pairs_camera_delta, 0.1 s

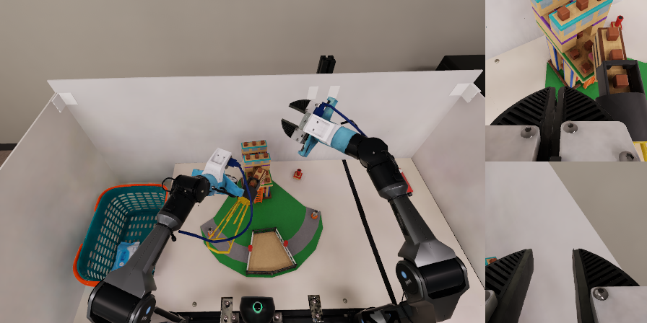R 134 -132 708, -66 -48 59, 43 -87 -22, 36. L -42 58 810, 34 -2 94, 88 35 -31, 0. Camera 905, -1 -63 -78

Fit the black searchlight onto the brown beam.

R: position x=+23 y=-3 z=+44 rotation rx=-5.7 ry=+0.0 rz=+7.2 grip=-1 | L: position x=-9 y=+20 z=+5 rotation rx=+1.3 ry=-1.3 rz=-2.1
